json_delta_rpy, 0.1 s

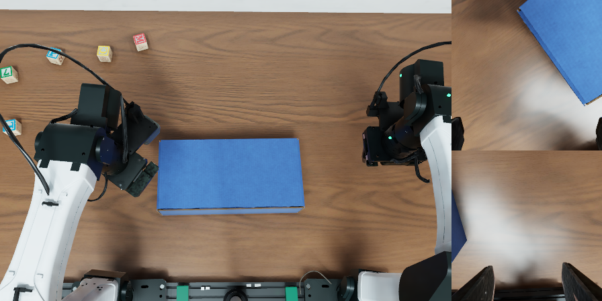R 267 -282 190, 1 -2 -100, 1 -100 2, 49. L 252 216 187, 19 -7 -98, -58 -81 -5, 94. Camera 40 41 903, 32 -2 -95, 0 -100 2

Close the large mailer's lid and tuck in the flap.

{"right": {"position": {"x": -2.2, "y": 2.8, "z": -4.8}, "rotation": {"roll": 0.2, "pitch": 1.2, "yaw": -0.2}, "grip": 0.53}, "left": {"position": {"x": -1.4, "y": 13.8, "z": 0.6}, "rotation": {"roll": -0.2, "pitch": 2.0, "yaw": 6.9}}}
